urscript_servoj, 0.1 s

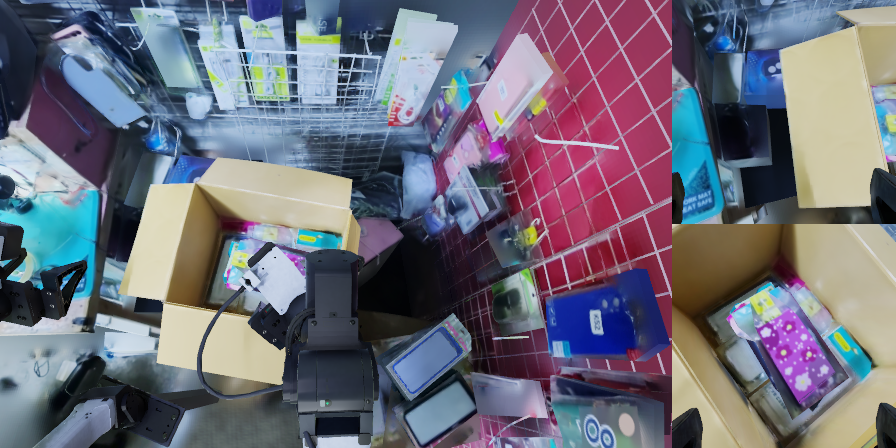R joints 21 97 131 -89 -23 -40, 306 -43 400, 36 55 -75, 90 -41 13, 84. L joints 24 65 109 -86 12 10, 215 287 431, 75 11 -65, 15 -99 0, 91. Camera 205 -137 963, 37 9 -92, 34 -94 4
servoj([0.3663, 1.6923, 2.2881, -1.5511, -0.3932, -0.6953]) # right
rq_move(36) # right
servoj([0.4210, 1.1329, 1.9045, -1.4998, 0.2044, 0.1817]) # left
rq_move(19) # left

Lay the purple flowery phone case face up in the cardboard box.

servoj([0.3654, 1.7100, 2.3122, -1.5600, -0.4065, -0.6748]) # right
